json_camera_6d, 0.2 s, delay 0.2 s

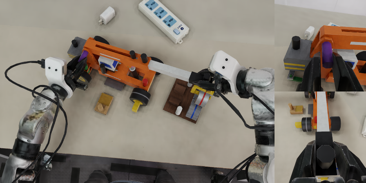R 154 -31 800, -72 -9 69, 39 -87 29, 23. L -149 -87 881, 43 -75 51, 90 29 -33, 14. Camera 935, 0 -32 -95
{"right": {"position": [0.154, -0.031, 0.800], "rotation": [-0.578, -0.479, -0.661, 0.393, -0.873, 0.289], "gripper": 0.023}, "left": {"position": [-0.149, -0.087, 0.881], "rotation": [-0.096, -0.596, -0.797, 0.899, 0.292, -0.326], "gripper": 0.014}}

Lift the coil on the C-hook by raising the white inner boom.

{"right": {"position": [0.155, -0.033, 0.796], "rotation": [-0.588, -0.477, -0.653, 0.393, -0.874, 0.285], "gripper": 0.007}, "left": {"position": [-0.149, -0.087, 0.881], "rotation": [-0.096, -0.596, -0.797, 0.899, 0.291, -0.327], "gripper": 0.000}}
